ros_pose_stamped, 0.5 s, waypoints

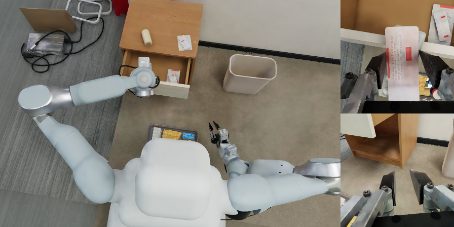R 362 -185 303, 84 37 -40, 40 -92 0, 23. L 490 150 461, 39 4 -92, 12 -99 0, 48. Camera -5 9 1549, 30 2 -95, 10 -100 1
right_pose: {position: {x: 0.3620, y: -0.1850, z: 0.3032}, orientation: {x: -0.820, y: -0.172, z: -0.534, w: 0.113}}
right_gripper: {position: 0.0229}
left_pose: {position: {x: 0.4900, y: 0.1501, z: 0.4607}, orientation: {x: -0.978, y: -0.059, z: -0.201, w: 0.010}}
left_gripper: {position: 0.0478}

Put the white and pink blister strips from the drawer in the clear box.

right_pose: {position: {x: 0.3620, y: -0.1850, z: 0.3032}, orientation: {x: -0.820, y: -0.171, z: -0.534, w: 0.113}}
right_gripper: {position: 0.0223}
left_pose: {position: {x: 0.4345, y: 0.1446, z: 0.4335}, orientation: {x: -0.980, y: -0.056, z: -0.191, w: 0.009}}
left_gripper: {position: 0.0302}
